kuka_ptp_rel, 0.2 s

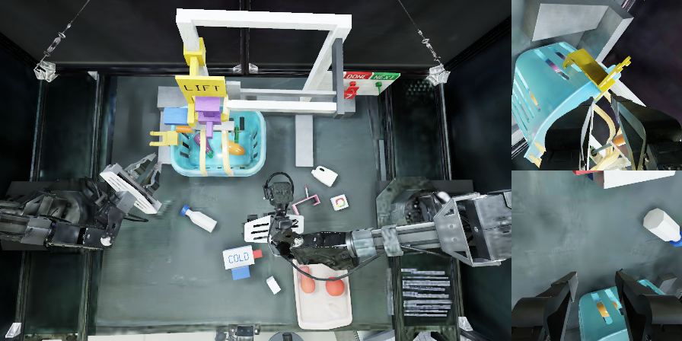R joints 10 10 23 -35 42 123, -9 -35 95, 31 37 -88, -10 93 36, 38. L joints -17 -13 62 -107 -68 -85, 124 225 144, 83 -30 -47, 56 50 66, 17. Camera 1 -1 899, 14 -3 -99, 0 -100 3

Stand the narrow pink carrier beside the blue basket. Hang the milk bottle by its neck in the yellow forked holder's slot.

R: PTP_REL {A1 -2.62, A2 -4.30, A3 4.63, A4 6.56, A5 -0.38, A6 4.76}
R: GRIP(38.2)
L: PTP_REL {A1 3.48, A2 -6.73, A3 2.60, A4 0.92, A5 8.56, A6 -4.65}
L: GRIP(21.7)
